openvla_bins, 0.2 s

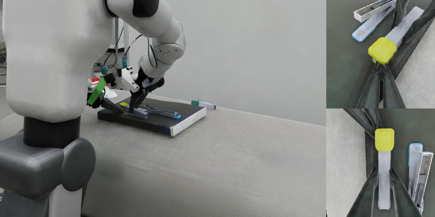R -94 -3 1269, -37 73 57, 59 -29 75, 15. L -129 7 1293, 85 50 17, 1 31 -95, 0. Camera 424, 0 -95 -30

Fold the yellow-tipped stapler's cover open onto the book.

130 124 125 137 123 138 79 128 128 127 128 128 128 1
